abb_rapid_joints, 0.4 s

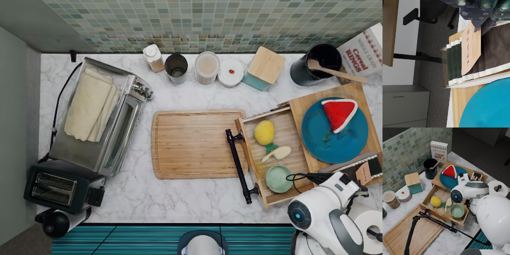R joints -34 -3 -20 -138 -102 155 30, 336 -528 236, 12 -80 -59, -10 58 -81, 1. Camera 496 34 1071, 4 1 -100, 0 -100 -1
MoveAbsJ [-33.8,-3.1,-19.7,-137.7,-102.0,155.0,29.8], vmax, fine, tool0;
g_MoveTo 1.5;

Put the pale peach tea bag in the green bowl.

MoveAbsJ [-33.8,-5.0,-19.7,-138.2,-101.9,154.4,29.7], vmax, fine, tool0;
g_MoveTo 0.4;
